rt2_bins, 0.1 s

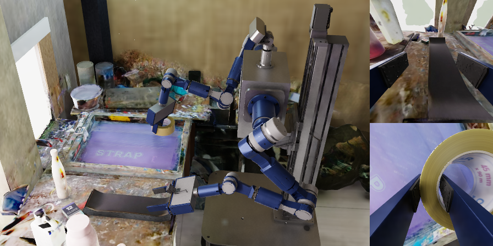R 487 -143 185, 22 -14 -97, -50 -86 1, 27. L 389 395 236, 93 -2 -36, -1 -100 1, 86. Camera 110 1492 1367, 12 -82 -56, -99 -14 0

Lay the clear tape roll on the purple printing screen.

0 128 130 124 128 128 128 220 128 128 128 128 128 128 0
